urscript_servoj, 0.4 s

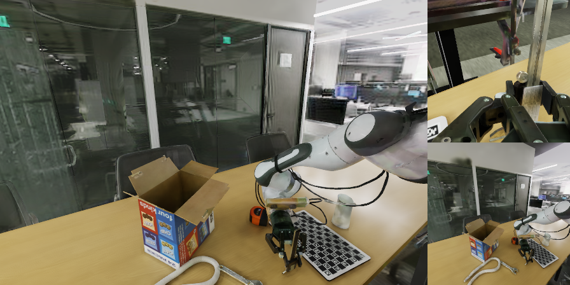R joints -28 82 29 -64 -7 71 28, 426 22 63, -87 41 -28, 44 90 -3, 36. Camera 62 431 608, 88 -38 -30, -40 -91 -3
servoj([-0.4915, 1.4228, 0.5129, -1.1129, -0.1299, 1.2358, 0.4881])
rq_move(152)

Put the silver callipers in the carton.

servoj([-0.6057, 1.0329, 0.5957, -1.5654, -0.0707, 1.5281, 0.5910])
rq_move(254)
